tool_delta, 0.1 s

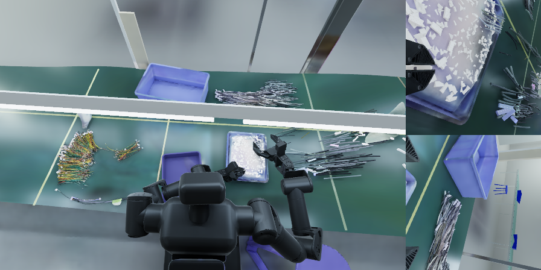R 326 1071 584, -37 30 88, 92 -5 40, 108. L 241 1286 459, 76 54 35, 43 -2 -90, 8. Camera 1345, -1 87 49, 100 1 0

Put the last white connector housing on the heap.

R500500500 L504499501500501501513
